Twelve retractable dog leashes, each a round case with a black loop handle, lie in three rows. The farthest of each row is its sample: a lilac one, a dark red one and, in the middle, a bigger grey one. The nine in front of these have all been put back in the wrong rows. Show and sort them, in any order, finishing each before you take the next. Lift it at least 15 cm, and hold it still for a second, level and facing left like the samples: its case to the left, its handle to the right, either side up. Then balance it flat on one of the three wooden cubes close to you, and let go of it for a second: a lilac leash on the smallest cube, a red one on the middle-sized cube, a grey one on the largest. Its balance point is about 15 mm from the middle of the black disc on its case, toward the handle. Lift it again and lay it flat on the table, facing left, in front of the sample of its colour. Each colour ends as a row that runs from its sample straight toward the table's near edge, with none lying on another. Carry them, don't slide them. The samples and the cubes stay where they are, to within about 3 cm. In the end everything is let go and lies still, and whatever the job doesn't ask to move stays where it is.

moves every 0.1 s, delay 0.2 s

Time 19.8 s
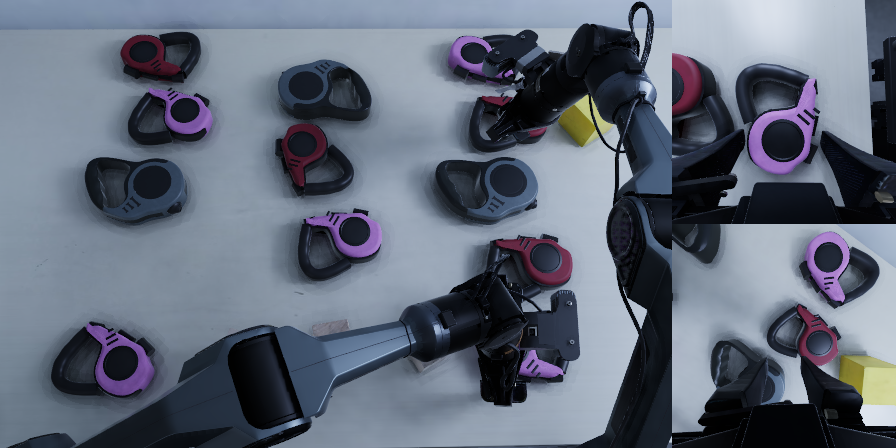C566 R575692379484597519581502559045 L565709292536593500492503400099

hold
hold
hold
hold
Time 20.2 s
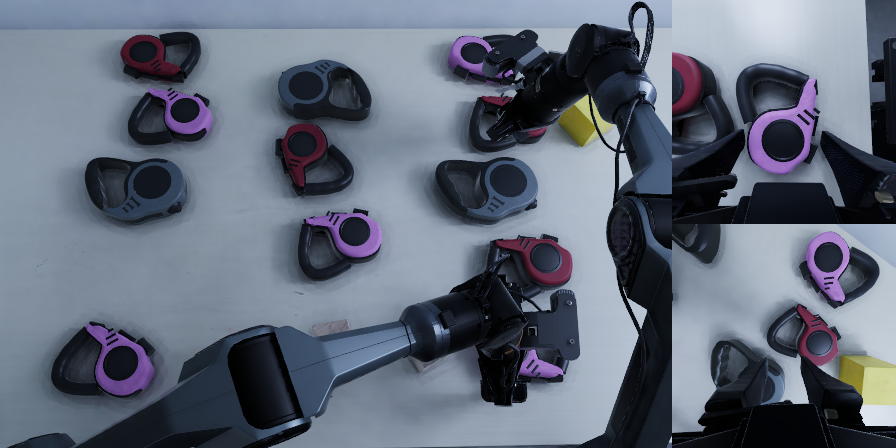C566 R575692379484597519581502559045 L565709292536593500492503400099

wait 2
R498500500 L497497502
R496500499 L495493503
R490500499500498499500 L491480503
R484499498500497499500 L487468503
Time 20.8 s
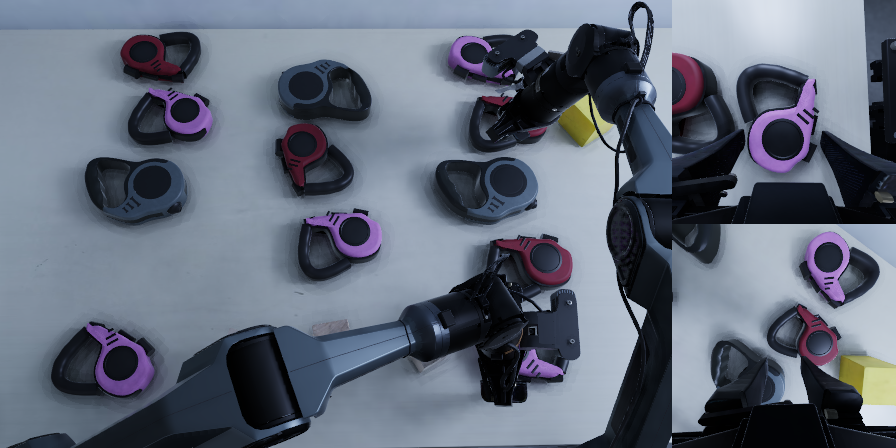C566 R574692379484597519581502559045 L564708292536593500492503400099

R481498497500496499500 L481460507500499500500
R481498497500497499500 L477457510500497500500
R488498497 L468465522500493501500
R493498498 L460472532500490502500
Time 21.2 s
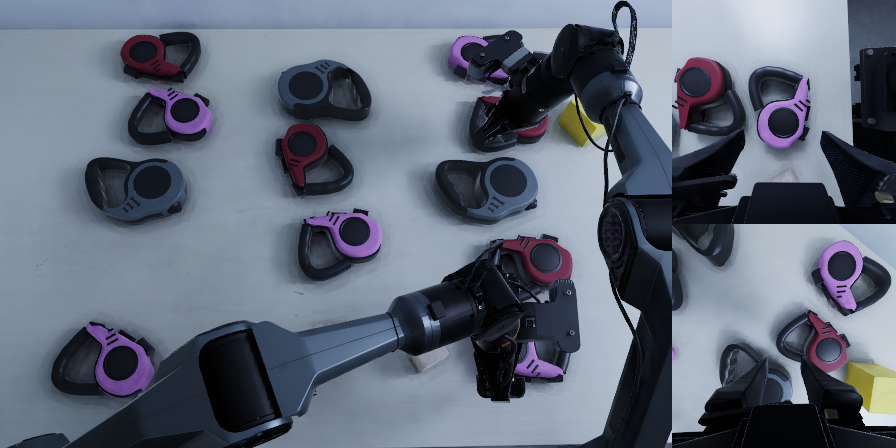C566 R569692379483597518578502562045 L560698293536593500493503400099

R498498499 L448480543500486502500
R501498499 L440484549499483502500
R502498499 L434486548499481502500
R502498499 L433486546499480501500
